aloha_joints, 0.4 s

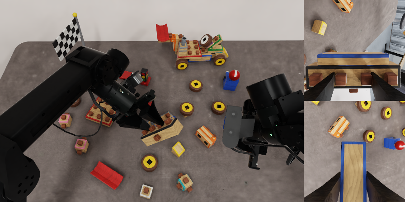R joints 22 69 73 -65 13 -58, 282 -240 227, 50 -3 -86, 84 -22 50, 31. L joints -30 123 116 -74 51 -15, 319 -24 183, -32 -73 -61, -14 -60 79, 45. Camera 19 -5 714, 58 -3 -81, -4 -100 0
[-0.516, 2.148, 2.017, -1.299, 0.897, -0.256, 0.52, 0.385, 1.205, 1.277, -1.130, 0.224, -1.020, 0.35]

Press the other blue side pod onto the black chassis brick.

[-0.516, 2.148, 2.017, -1.298, 0.897, -0.256, 0.37, 1.033, 1.238, 1.240, -1.287, 0.681, -0.844, 0.21]
